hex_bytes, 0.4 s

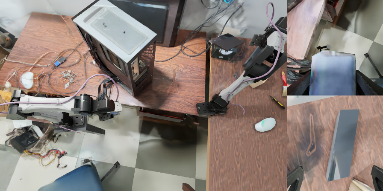R 760 778 611, 45 82 36, 83 -24 -50, 89. L -202 825 185, 27 96 13, 25 6 -97, 53. Camera 959, -1 95 32, 100 1 0

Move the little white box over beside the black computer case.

82E992AC2891747A1F011C75979AC588A9366B9DD6
